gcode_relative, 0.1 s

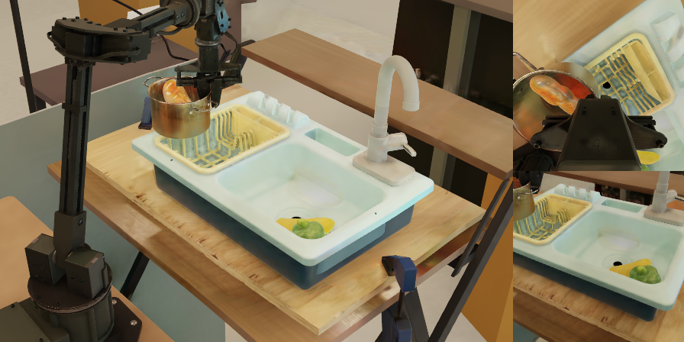R 334 155 143, -1 0 -100, 84 -54 -1, 7. Camera -275 -656 665, 55 63 -54, 76 -65 1

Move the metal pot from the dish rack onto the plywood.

G91 G1 X-5.4 Y13.7 Z0.5 A0.0 B-0.2 C-2.7 S0.0
